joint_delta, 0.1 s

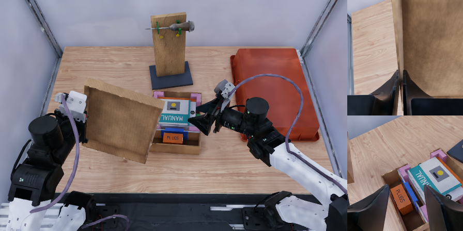R joints 30 64 37 20 -32 5, 269 -48 231, 47 87 -11, 86 -49 -15, 51. L joints -11 31 52 -38 -1 12, 224 276 292, 94 -15 -30, -22 -95 -21, 4. Camera -164 10 947, 51 2 -86, 1 -100 -1

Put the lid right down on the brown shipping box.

R540475459624558406504 L421438440671423554496
